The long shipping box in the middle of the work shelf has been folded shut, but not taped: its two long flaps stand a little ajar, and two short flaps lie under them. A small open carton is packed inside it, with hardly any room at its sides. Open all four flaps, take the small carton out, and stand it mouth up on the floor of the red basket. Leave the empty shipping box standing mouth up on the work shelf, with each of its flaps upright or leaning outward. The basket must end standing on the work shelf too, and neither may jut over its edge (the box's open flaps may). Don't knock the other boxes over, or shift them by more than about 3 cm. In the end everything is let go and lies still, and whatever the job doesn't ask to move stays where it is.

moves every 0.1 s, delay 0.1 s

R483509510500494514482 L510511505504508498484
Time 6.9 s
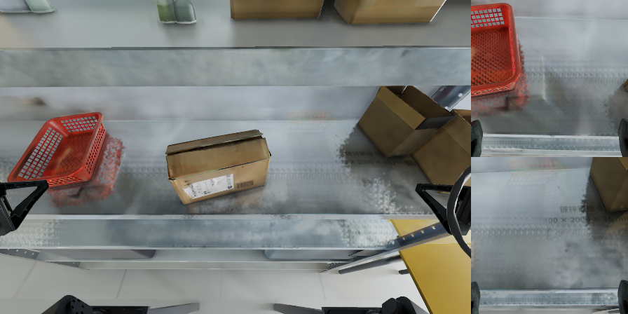C551 R585566286498558582600504500098 L408562288500556583600497501098

R466517520501487528482 L521522509509516497484
R451524528501482541473 L531530513513524495475
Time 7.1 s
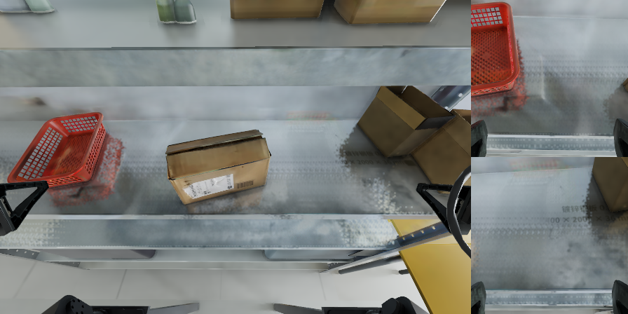C551 R583567286493558581600509502085 L409565288503556583600496499087

R446523533502480547482 L536525516518528496483
R444514536502481547474 L537517519522530497475
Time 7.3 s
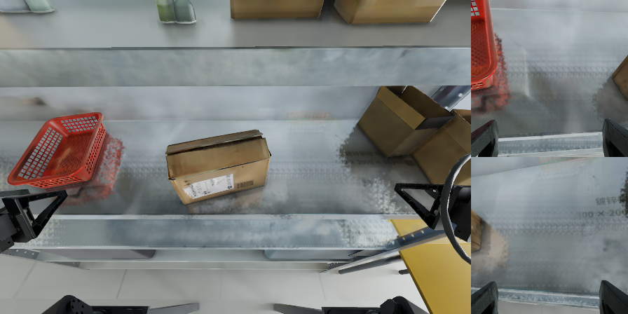C551 R575574290474556578595529511068 L413573289514553584599490490071

R443505539502482545483 L540514521523531498483
R443496544495483537479 L541510523521532499478
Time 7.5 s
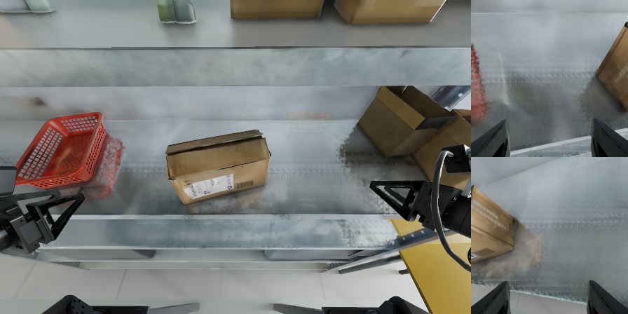C551 R566579295454549573584551519051 L418580292527547584596488476055

R444491548487484530488 L541508524518532500486
R444487552482485524482 L540506526515530501480
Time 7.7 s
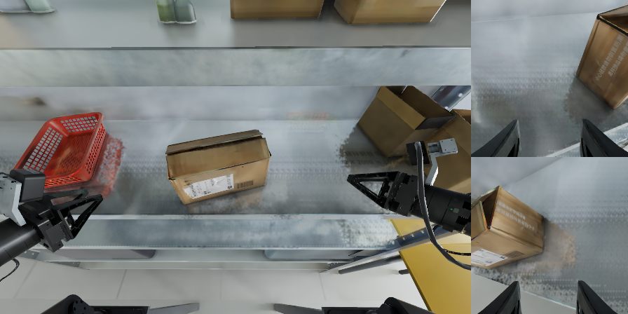C551 R557582301438544565570567522038 L425584295542540581590488459041

R446484553480486521487 L539509527513529500486
R446482551480486520481 L540510528512529500479
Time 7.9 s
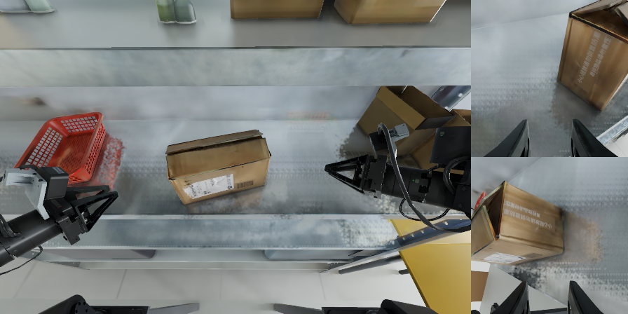C551 R548584310427545552560578517026 L431588298555537574582489444028

R445482549479485520487 L539511528512528500486
R444486544478484520484 L539508527513528500482
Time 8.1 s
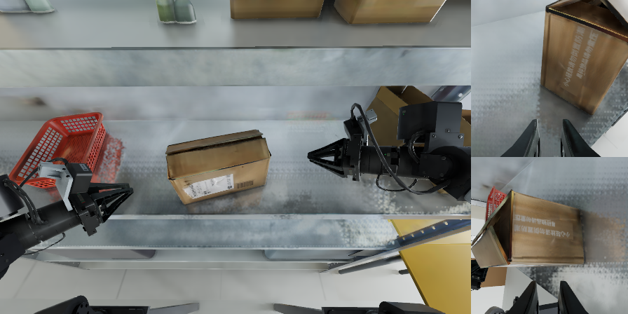C551 R539583318420543541552585511014 L438592302566536565573488432014

R444489538477484520490 L539506526514527500489
R449489521482487519500 L537498523515522499500
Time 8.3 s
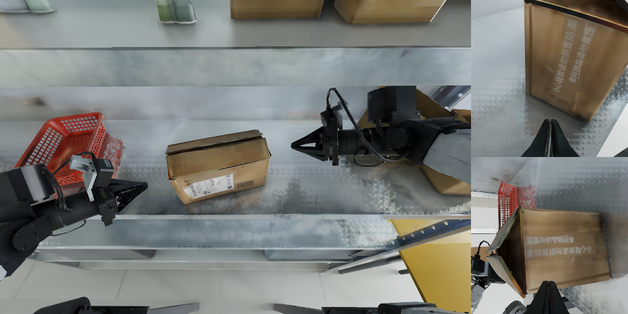C551 R531583327413541529543590504000 L444597306575536555563487423001

R454487508487489518500 L536487522517518498500
R471486498493493513500 L523479517516512498500
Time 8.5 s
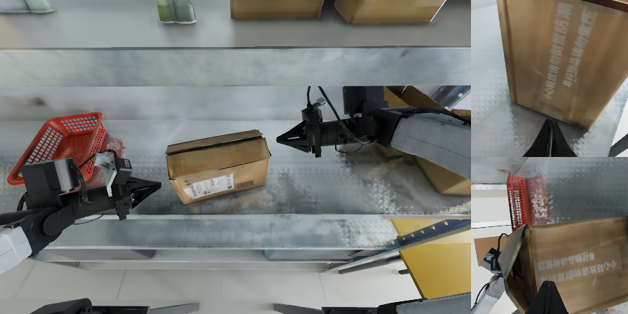C551 R523583331409536520536593496000 L450600309581534547553488416000

R484487499497496509500 L512478512513507498500
R494492501499498506500 L504481507509504498500
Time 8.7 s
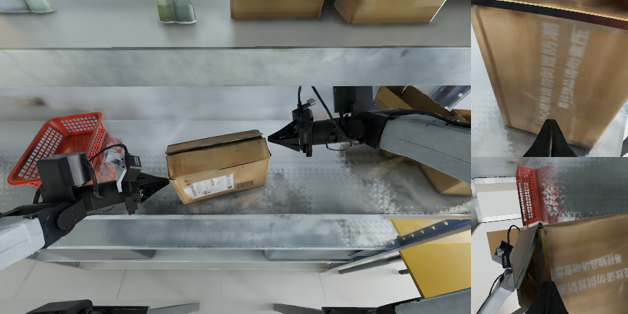C551 R518581330406531516530595494000 L454599311584531544548493413000

R497496501500498504500 L503485503506503498500
R497498500500498503500 L503488502504502498500
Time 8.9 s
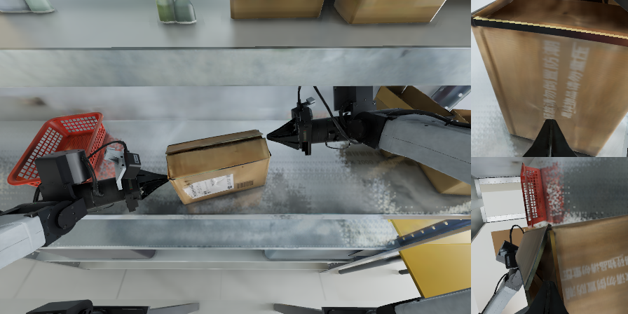C551 R517580331406529516529596493000 L454598312585530544548496412000

R498500499500498502500 L503490501503502499500
R498501499 L502491501503502499500
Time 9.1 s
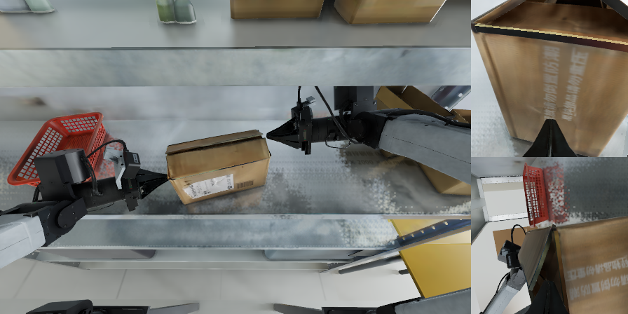C551 R517580331405528516528596494000 L454597312585529544547496412000

R499502499 L501494501
R499502499 L500497500
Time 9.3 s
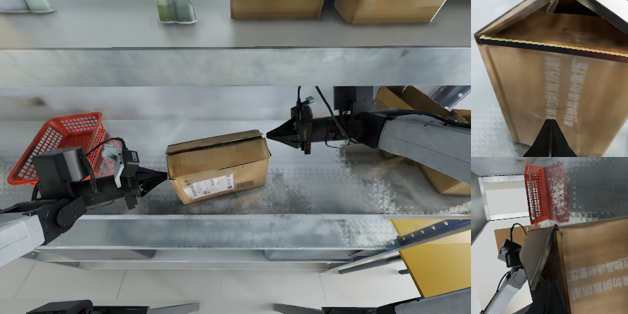C551 R517579331405527515527596494000 L455595313585528544547498412000

R499502499
hold
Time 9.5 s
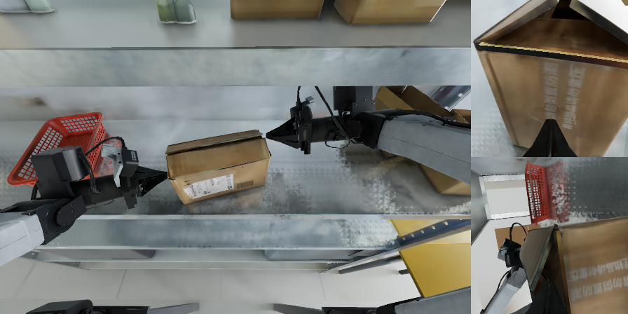C551 R517580331405527515526596494000 L455595313586527544546498411000

hold
hold
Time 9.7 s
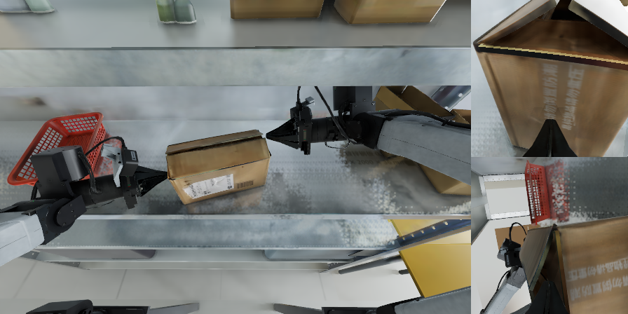C551 R517580331405527515526596494000 L455595313586527543546498411000

hold
R494500496500498500500
R489500493500497500500
R486500491500496500500
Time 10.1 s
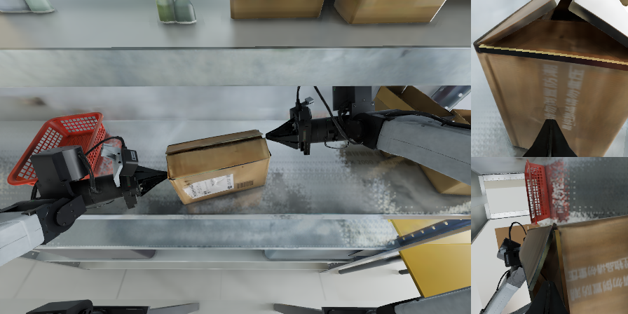C551 R516580330405527514526596494000 L455595313586527544546498411000

R486500491500496500500
R492499495
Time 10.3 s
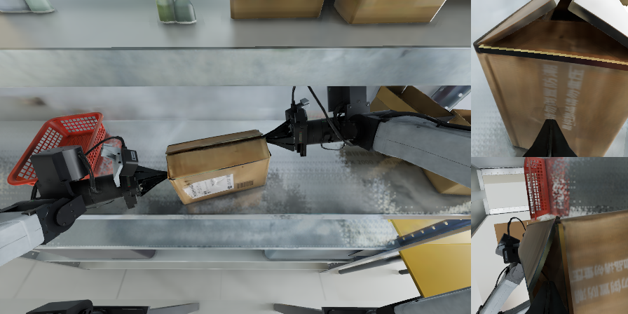C551 R513580328404527511527596495000 L455595313586527544546498411000

R497499498
hold
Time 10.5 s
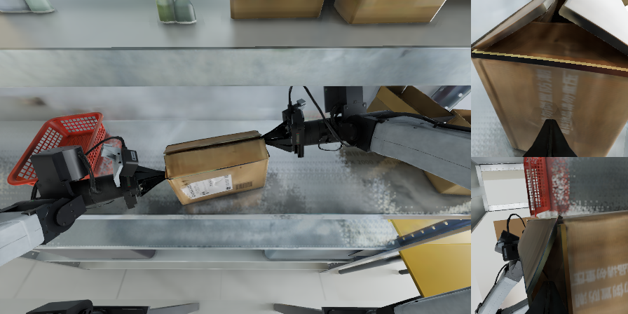C551 R512580327404527510527596495000 L455595313586527543546498411000

hold
hold
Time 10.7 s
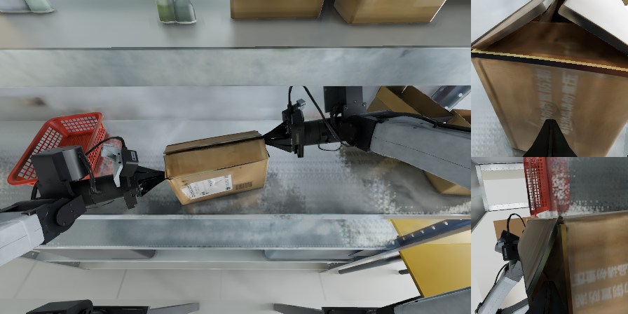C551 R512580327404527510527596495000 L455595313586527543546498411000

R495497500 L504502501
R489495500500501500500 L508504503
R485494501 L506503503
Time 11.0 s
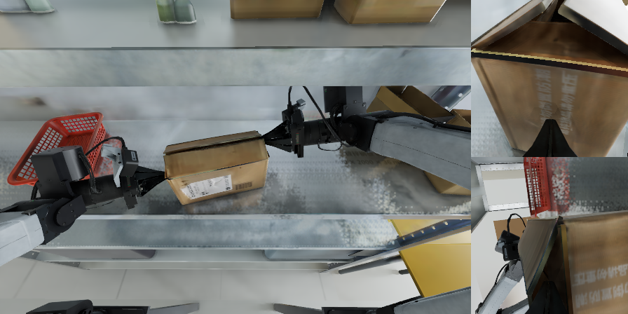C551 R512580327404527509527596495000 L455595313586527543545498411000

R483492502501503500500 L503503503
R487492503521496499500 L501503502
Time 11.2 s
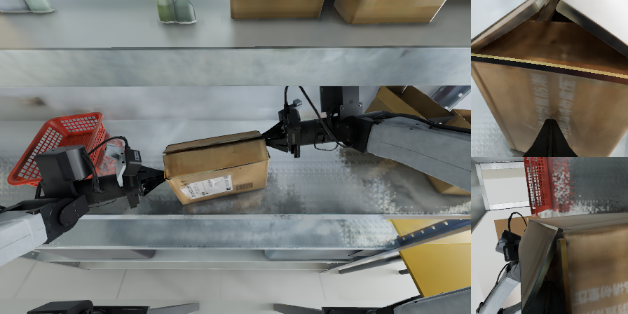C551 R509579327404527509526596494000 L456595313586527543545498411000

R491492502542488498500 L501503501
R493491501559481496500 L501503501
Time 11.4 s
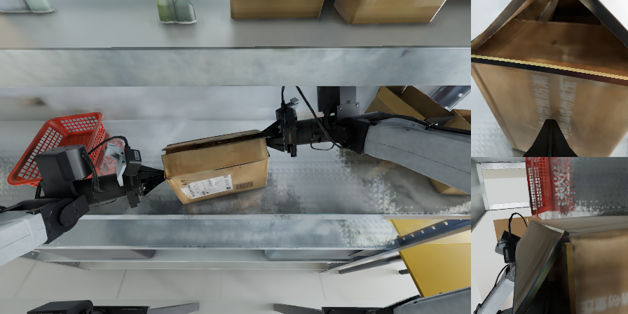C551 R507579327404527509527596501000 L456595313586527543545499411000

R493490502568477496500 L501503501
R493488500570475497514 L500503500
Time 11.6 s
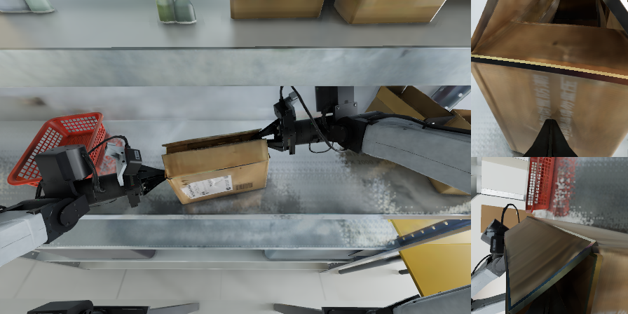C551 R507579328404527508528592528000 L456595314586527543545499411000

R494488497569475498506 L500504499
R496490496564476500505 L500504499
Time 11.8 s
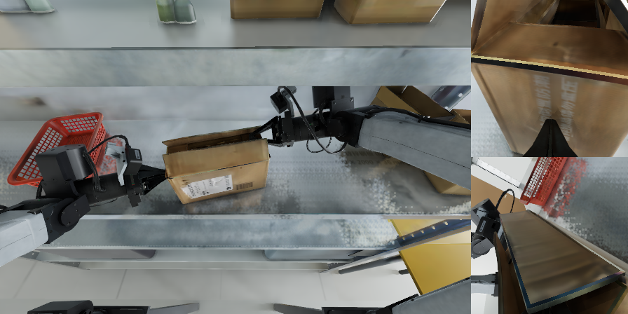C551 R506578328404527506525576560006 L456595314586527544546499411000

R496495496560477500500 L500503499
R497496497557477501506
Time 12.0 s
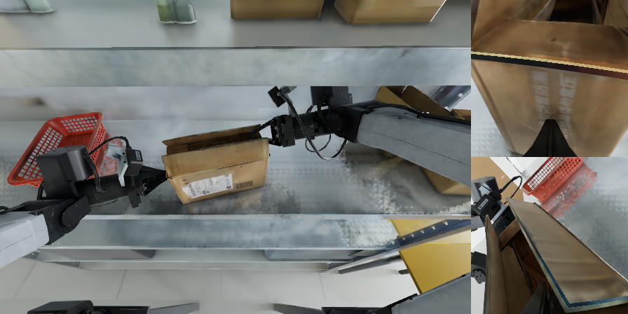C551 R505578328404526503517554582005 L456596313586527544546498411000

R497495497556477501500
R497494495541483501524
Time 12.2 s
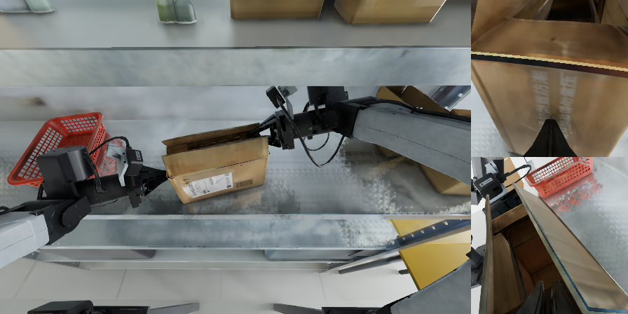C551 R505578328404527499508530595009 L456596314586527544546498411000

R497495493525489500522
R497497493512494499534
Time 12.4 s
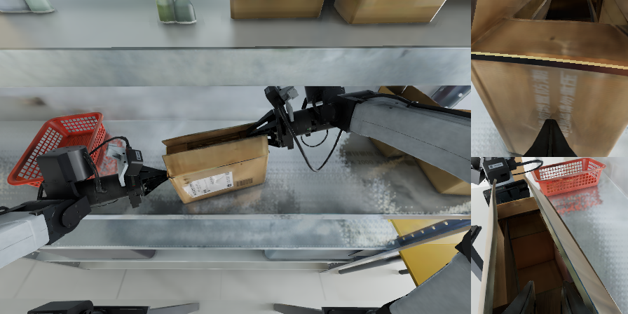C551 R504578328404527497499509600026 L456596314586527544546498411000

R496496495505497499523
R496496497502498498534
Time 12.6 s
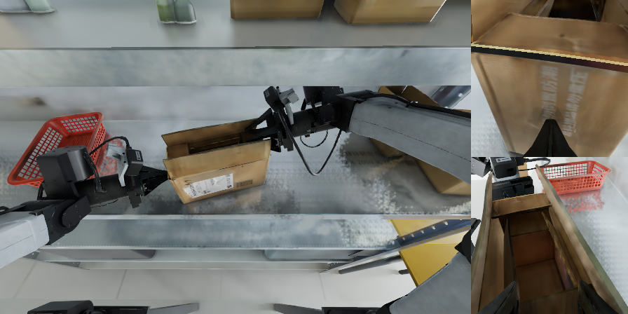C551 R504578327404527495496504600048 L456596314586527544546498411000

R496496498501499498523
R496497499500500497534
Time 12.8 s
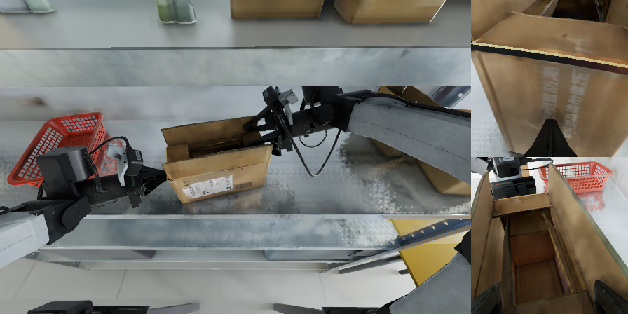C551 R503578327404527495495502600070 L456596314586527544546498411000

R497499500500501497523
R498499500500501497512
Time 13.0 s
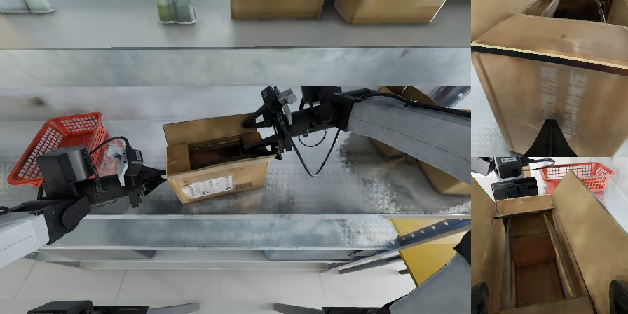C551 R502577326404528494494502600092 L456596314586527544546498411000

hold
hold
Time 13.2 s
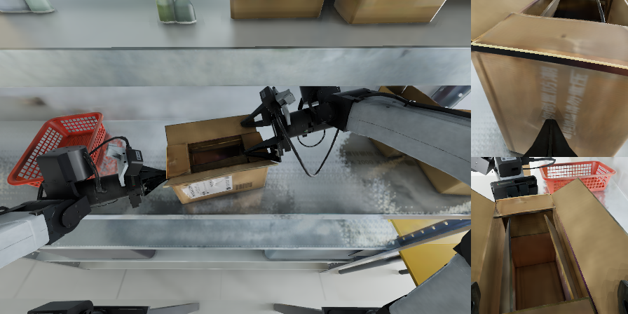C551 R502578326404528494494501600098 L456596314586527544546498411000

R501498501
R501498501
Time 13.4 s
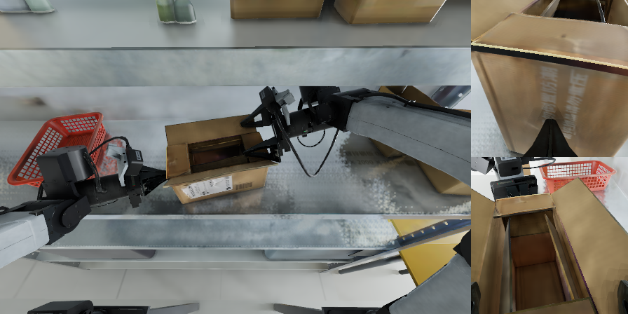C551 R502578326404529494494502600098 L456596314586527544546498411000

R500497501
R500498501
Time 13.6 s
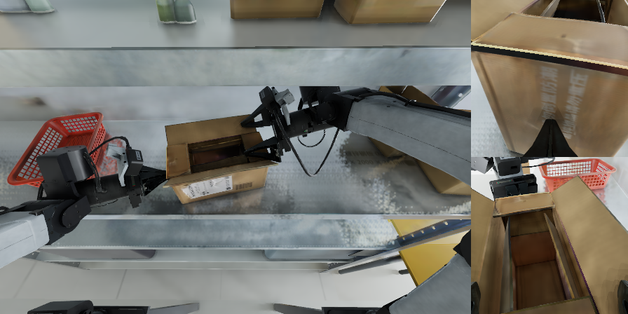C551 R502578326405529495495502600098 L456596314586527544546498411000

hold
hold
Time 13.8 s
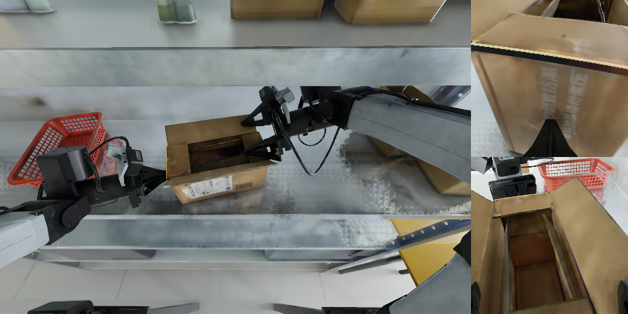C551 R502577327405530495495502600098 L456596314586527544546498411000

hold
hold
